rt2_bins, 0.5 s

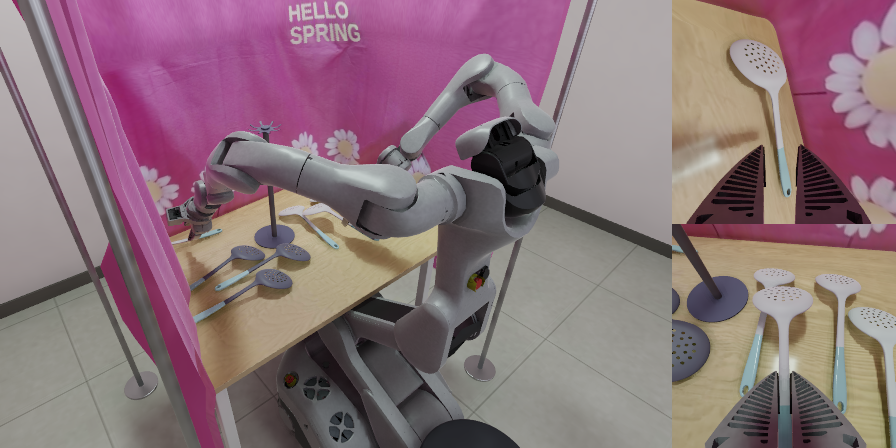R 516 -110 75, 51 7 -86, 16 -99 1, 15. L 790 344 94, 68 3 -73, 72 -21 66, 42. Camera -391 696 897, 63 -53 -57, -64 -77 0

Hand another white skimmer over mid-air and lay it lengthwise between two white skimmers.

0 133 119 108 130 126 111 255 147 152 123 127 110 139 162
